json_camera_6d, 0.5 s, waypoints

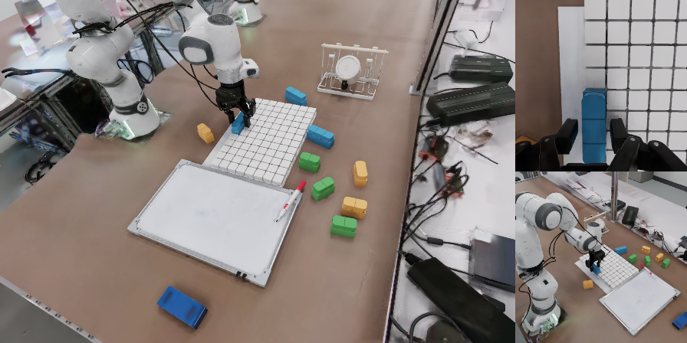R -65 -180 1051, 10 64 76, 92 24 -32, 42. Camera 722, -11 -64 -76
{"arm": {"position": [-0.065, -0.180, 1.051], "rotation": [0.390, -0.730, 0.561, 0.915, 0.243, -0.321], "gripper": 0.042}}

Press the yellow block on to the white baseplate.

{"arm": {"position": [-0.076, -0.208, 1.016], "rotation": [0.512, -0.686, 0.516, 0.852, 0.334, -0.402], "gripper": 0.047}}
